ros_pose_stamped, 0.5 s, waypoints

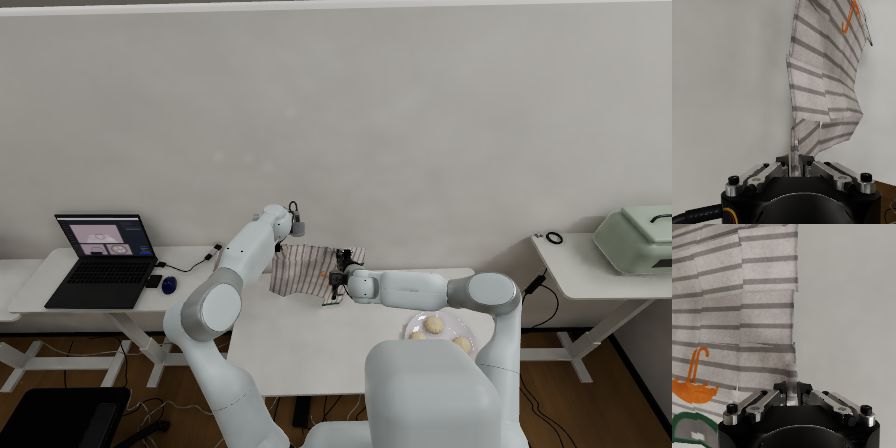R 695 74 412, 85 26 -46, 50 -17 85, 12. L 690 298 461, 45 18 -87, -88 -6 -47, 12. Camera -82 76 1356, 70 0 -72, -2 -100 -2
right_pose: {position: {x: 0.6953, y: 0.0738, z: 0.4120}, orientation: {x: 0.609, y: 0.597, z: 0.462, w: 0.243}}
right_gripper: {position: 0.0117}
left_pose: {position: {x: 0.6900, y: 0.2981, z: 0.4611}, orientation: {x: -0.720, y: 0.646, z: -0.112, w: 0.226}}
left_gripper: {position: 0.0117}

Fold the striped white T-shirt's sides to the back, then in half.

right_pose: {position: {x: 0.6945, y: 0.0748, z: 0.4130}, orientation: {x: 0.608, y: 0.599, z: 0.461, w: 0.244}}
right_gripper: {position: 0.0000}
left_pose: {position: {x: 0.6895, y: 0.2961, z: 0.4597}, orientation: {x: -0.720, y: 0.647, z: -0.113, w: 0.225}}
left_gripper: {position: 0.0000}
